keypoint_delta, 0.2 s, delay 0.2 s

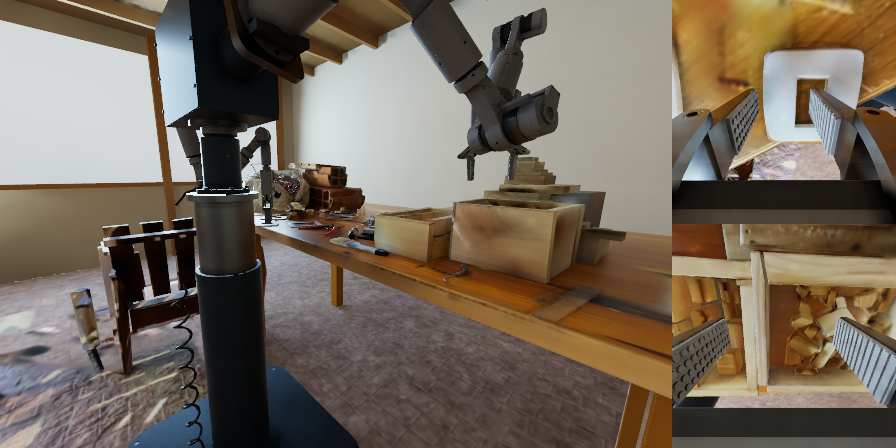R 382 14 667, 2 100 -3, 66 -3 -75, 81. L -276 180 1069, 0 100 -1, 16 -1 -99, 44. Camera 200, 0 18 98, 100 0 0

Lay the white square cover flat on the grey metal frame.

R498502500500500500501500501 L499504501500500499499499508
